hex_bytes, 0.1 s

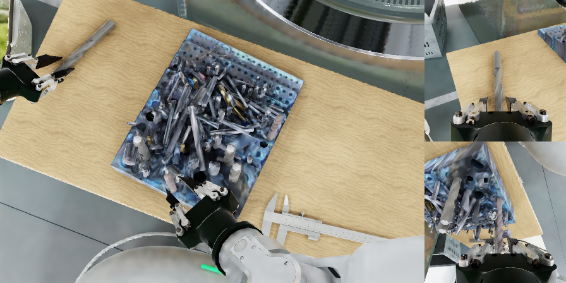R -54 800 108, -47 71 52, -74 0 -68, 24. L -277 960 354, 49 71 51, 73 -1 -68, 31. Camera 1221, 0 98 21, 100 0 0

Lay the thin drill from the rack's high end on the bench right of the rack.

80380482B7FF7FF7F6C1A800800800800800800AEA
